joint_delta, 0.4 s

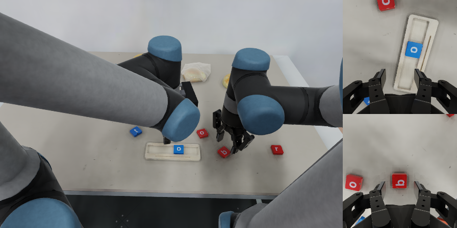R joints -182 -98 143 -134 -90 51, 322 -127 51, -1 0 -100, -80 -61 0, 50. L joints -228 -92 135 -132 -90 30, 346 63 63, -1 0 -100, -98 -20 1, 50. Camera -116 41 593, 72 1 -70, 2 -100 1

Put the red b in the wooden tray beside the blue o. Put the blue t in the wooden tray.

R500500500500500500501 L667529487484500382501
